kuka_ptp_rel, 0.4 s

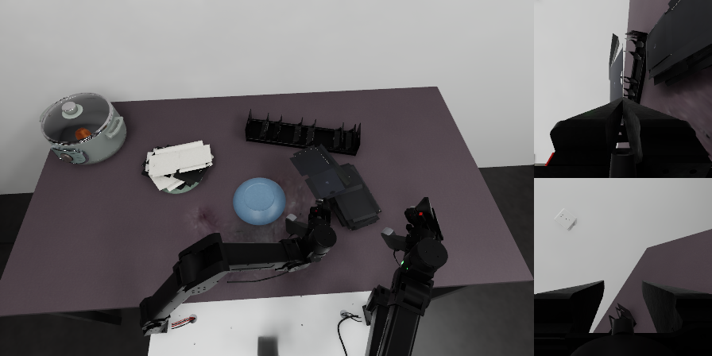R joints -31 16 24 -9 0 -129, 224 -433 273, 88 -47 -6, -34 -55 -76, 44. L joints -74 127 86 26 -52 -110, 302 -190 161, 92 -34 -20, -25 -9 -97, 0. Camera -97 -3 986, 51 -1 -86, -3 -100 -1

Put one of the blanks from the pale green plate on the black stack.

R: GRIP(43.8)
L: PTP_REL {A1 -2.11, A2 8.16, A3 13.75, A4 -6.09, A5 -0.71, A6 -0.16}
L: GRIP(0.0)
